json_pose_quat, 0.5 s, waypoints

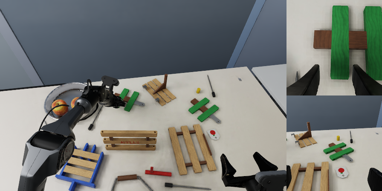R 196 -309 192, 98 1 -17, -1 -100 -8, 100. L 576 87 42, 51 -26 -82, -46 -89 0, 44. Camera 0 7 746, 65 -7 -76, -10 -99 0
{"right": {"position": [0.196, -0.309, 0.192], "rotation": [0.029, -0.766, 0.030, -0.642], "gripper": 0.100}, "left": {"position": [0.576, 0.087, 0.042], "rotation": [0.071, 0.927, -0.224, 0.293], "gripper": 0.044}}

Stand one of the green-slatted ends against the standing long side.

{"left": {"position": [0.592, 0.072, 0.013], "rotation": [0.072, 0.926, -0.227, 0.293], "gripper": 0.043}}
